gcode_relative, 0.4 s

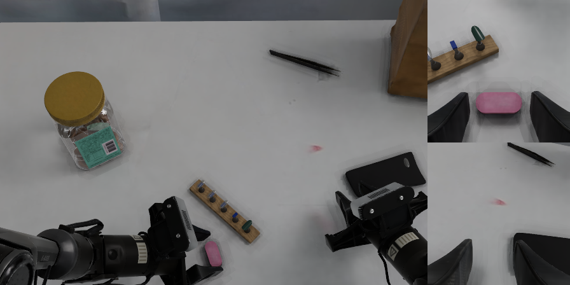R 352 -134 53, 79 40 -47, 45 -89 0, 34. L 256 91 28, 26 -68 -69, -93 -36 0, 53. Camera -15 21 881, 48 7 -87, 5 -100 -5

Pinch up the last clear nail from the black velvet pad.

T1 G91 G1 X37.9 Y-56.5 Z-0.2 A0.2 B-0.9 C-9.6 S34.0
T2 G91 G1 X0.2 Y0.3 Z-0.1 A0.1 B-0.1 C0.0 S53.9
